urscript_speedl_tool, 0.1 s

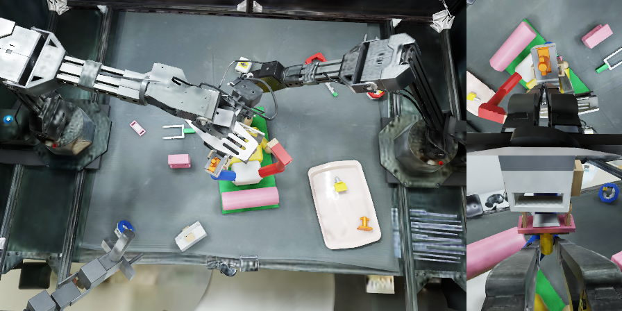R -20 814 214, -40 17 -90, -92 0 40, 11. L -10 715 218, 13 99 2, -80 9 60, 0. Camera 909, 1 96 28, 100 -1 0

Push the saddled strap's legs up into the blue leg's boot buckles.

speedl(in_tool([0.000, 0.000, 0.000, 0.00, 0.00, 0.00]), a=5) # right
rq_move(255) # right
speedl(in_tool([-0.003, -0.007, -0.001, 0.00, 0.00, 0.00]), a=5) # left
rq_move(255) # left
